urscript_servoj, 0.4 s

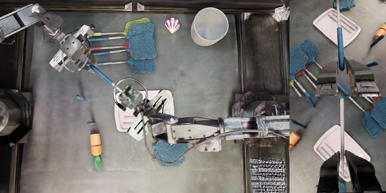R joints 5 7 10 -21 56 55, 34 -19 165, 28 33 -90, 77 -64 0, 7. L joints 49 3 25 -51 71 109, 154 124 162, -50 -55 -67, -76 66 2, 11. Camera 0 -9 854, 10 -4 -99, 1 -100 4
servoj([0.0804, 0.1147, 0.1791, -0.3729, 0.9761, 0.9565]) # right
rq_move(228) # right
servoj([0.8610, 0.0474, 0.4291, -0.8828, 1.2469, 1.9057]) # left
rq_move(211) # left

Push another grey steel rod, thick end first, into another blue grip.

servoj([0.0698, 0.1363, 0.1498, -0.3752, 0.9908, 0.9385]) # right
rq_move(255) # right
servoj([0.7828, 0.0144, 0.3566, -0.7334, 1.2248, 1.7369]) # left
rq_move(255) # left
